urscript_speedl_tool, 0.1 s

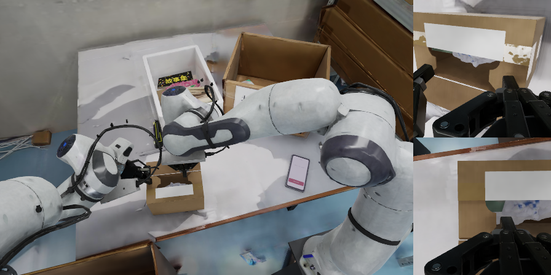R -80 862 410, 4 95 -30, -99 1 -10, 0. L -209 865 381, 44 89 11, -88 46 -14, 0. Camera 1032, 0 84 55, 100 0 0

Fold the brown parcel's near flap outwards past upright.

speedl(in_tool([0.000, -0.002, 0.049, 0.01, 0.06, -0.01]), a=5) # right
rq_move(255) # right
speedl(in_tool([0.001, 0.027, 0.040, -0.01, 0.00, -0.04]), a=5) # left
rq_move(254) # left
